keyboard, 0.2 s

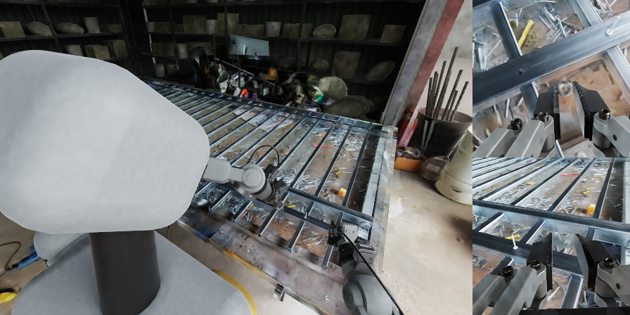R 357 621 539, 19 27 94, 98 0 -20, 23. L 187 674 663, 46 82 33, 59 0 -81, 14. Camera 807, 0 54 84, 100 0 0

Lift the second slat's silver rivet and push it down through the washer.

R> a16 f12 w20 q2 x2 L> a1 x4
